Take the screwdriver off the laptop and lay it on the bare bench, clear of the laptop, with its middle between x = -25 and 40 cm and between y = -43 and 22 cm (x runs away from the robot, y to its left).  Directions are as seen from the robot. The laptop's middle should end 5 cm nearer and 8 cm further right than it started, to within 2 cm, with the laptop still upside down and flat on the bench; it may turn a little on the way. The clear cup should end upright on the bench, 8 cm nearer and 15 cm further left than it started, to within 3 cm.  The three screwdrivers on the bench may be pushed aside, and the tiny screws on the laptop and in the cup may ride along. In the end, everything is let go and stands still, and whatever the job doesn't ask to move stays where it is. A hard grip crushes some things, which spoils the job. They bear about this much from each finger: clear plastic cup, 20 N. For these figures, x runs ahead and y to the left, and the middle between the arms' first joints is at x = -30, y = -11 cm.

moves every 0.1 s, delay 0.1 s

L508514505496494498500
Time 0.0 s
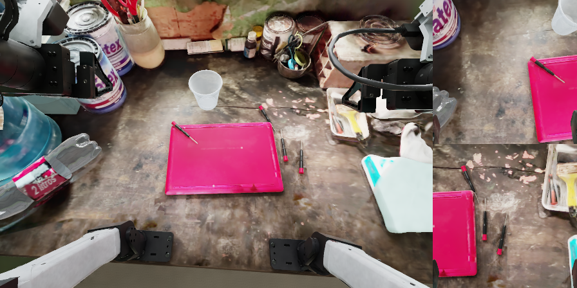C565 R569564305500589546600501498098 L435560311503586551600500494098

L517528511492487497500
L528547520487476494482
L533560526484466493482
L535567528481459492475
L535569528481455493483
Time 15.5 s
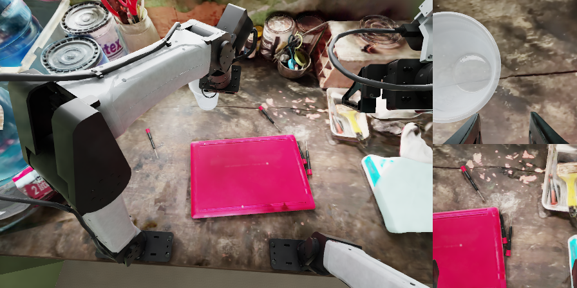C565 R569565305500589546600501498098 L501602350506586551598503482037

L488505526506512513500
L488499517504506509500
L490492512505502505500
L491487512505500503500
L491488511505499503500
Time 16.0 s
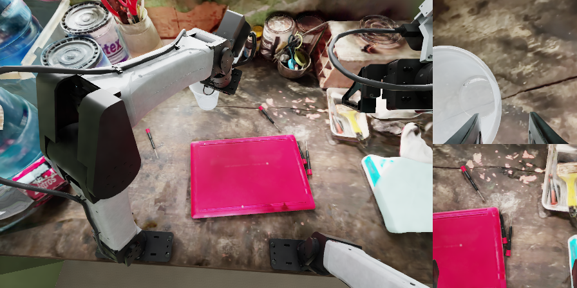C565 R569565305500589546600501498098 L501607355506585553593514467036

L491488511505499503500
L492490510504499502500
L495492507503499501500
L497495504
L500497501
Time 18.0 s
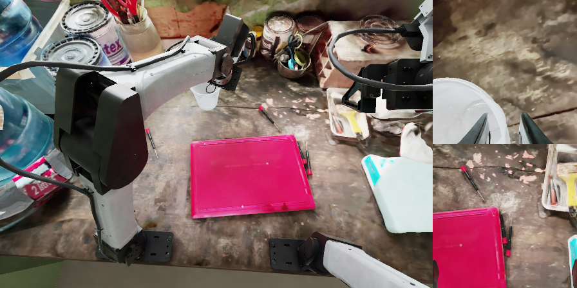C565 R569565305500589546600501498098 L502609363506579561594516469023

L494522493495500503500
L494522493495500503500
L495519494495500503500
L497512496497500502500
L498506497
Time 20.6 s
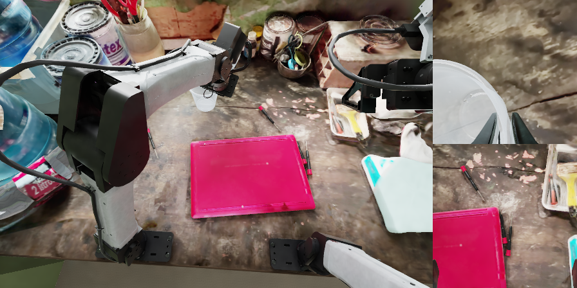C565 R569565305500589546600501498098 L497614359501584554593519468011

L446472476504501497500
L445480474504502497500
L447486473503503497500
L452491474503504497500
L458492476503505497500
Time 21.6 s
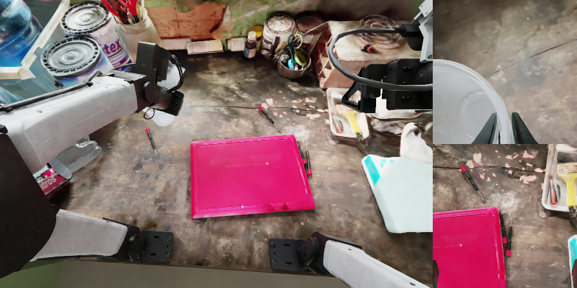C565 R569565305500589546600501498098 L460614344501583555594519471011

L504497500502502498500
L503497499502502498500
L503497499502502497500
L503497498502502497500
L504497498501501497500
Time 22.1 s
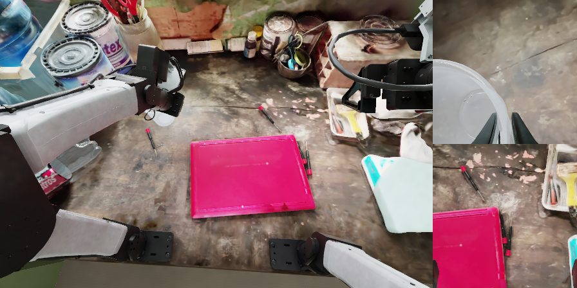C565 R569565305500589546600501498098 L460615344502583556593519470011

L504497498
L503497499
L503498499
L502498499
L501498500
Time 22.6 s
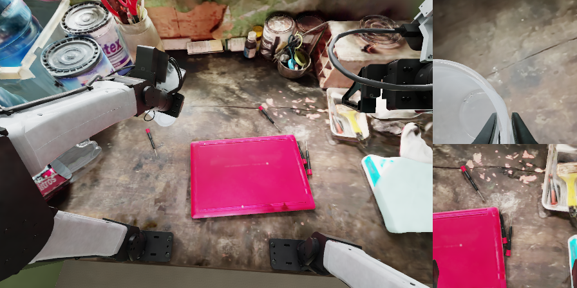C565 R569565305500589546600501498098 L461614343504583556593517469011

L500498501
hold
L500498501
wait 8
L500499501501500501523
L500499501501500501523
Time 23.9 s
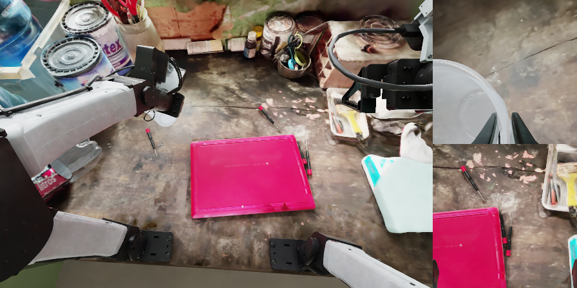C565 R569565305500589546600501498098 L461614343504583556594516469011

L500499501501500500513
hold
hold
hold
L499488494
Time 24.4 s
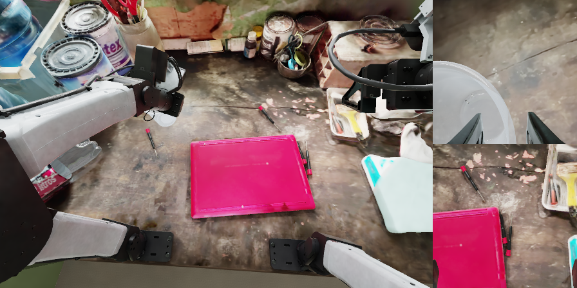C565 R569565305500589546600501498098 L461614344504582557594517469033

L499476488
L498459476
L499447472
L501447477504500500500
L502454482504500499500
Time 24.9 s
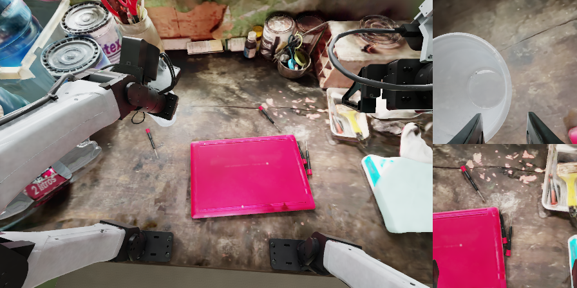C565 R569565305500589546600501498098 L460603334504584555593516468033

L501474491
L501488497
L502495502
L502496502
L502496502
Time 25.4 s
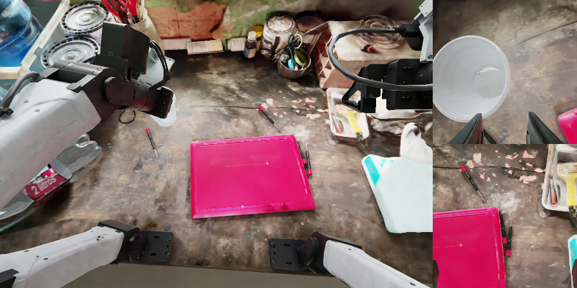C565 R569565305500589546600501498098 L460595330505582557594516469033

L502496502
L501497502
hold
hold
L500502501
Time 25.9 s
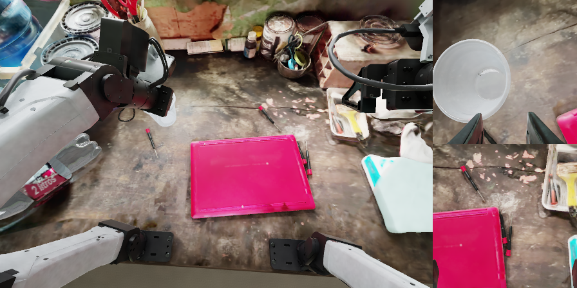C565 R569565305500589546600501498098 L460593330505582558594517469033

L501503501
L500503500
L500502500
hold
hold
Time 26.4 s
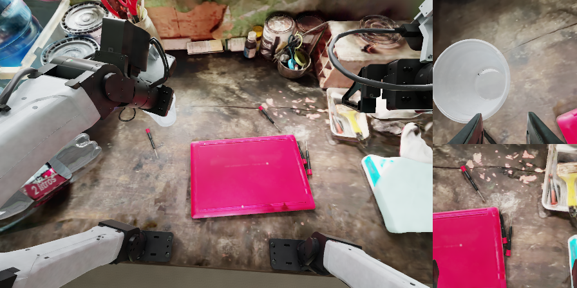C565 R569565305500589546600501498098 L460593330504582557594517469033

hold
hold
hold
hold
hold
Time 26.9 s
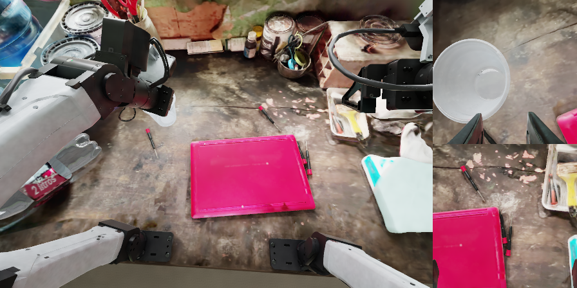C565 R569565305500589546600501498098 L460594330504582557594517469033

hold
hold
hold
hold
hold
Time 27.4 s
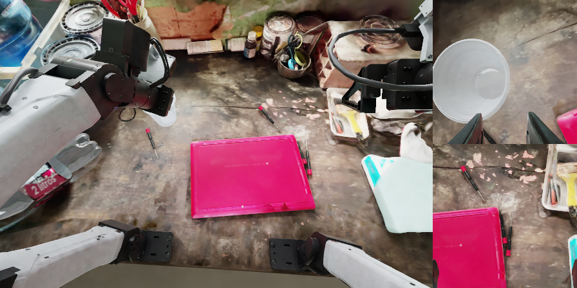C565 R569565305500589546600501498098 L460594330504582557594517469033

done
